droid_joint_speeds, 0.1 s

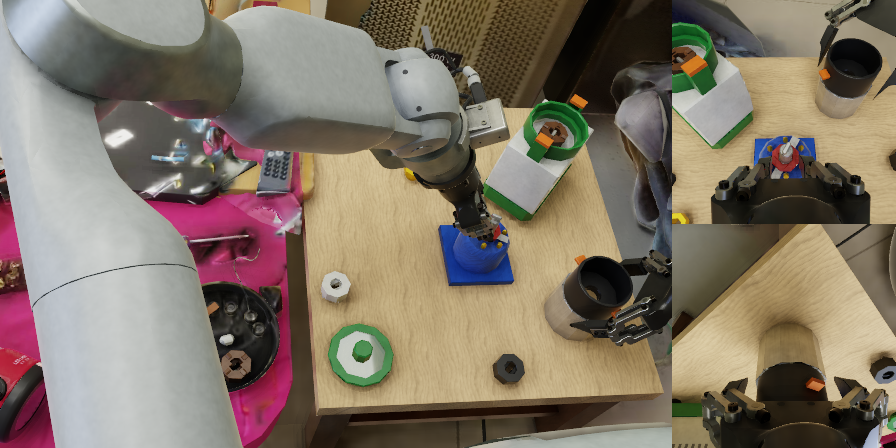R joints -93 -31 16 120 -100 -4 7, 371 -270 56, 36 43 -83, -76 65 0, 96. L joints 139 75 -83 -87 -83 21 21, 463 -141 79, 2 -54 -84, -100 -3 0, 29. Camera 3 205 869, 50 -16 -85, -9 -99 14

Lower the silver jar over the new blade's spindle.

[0.01, 0.00, 0.00, 0.01, 0.00, 0.00, 0.00, 0.00, 0.00, -0.01, -0.01, 0.00, 0.01, 0.01, 0.00, 1.00]
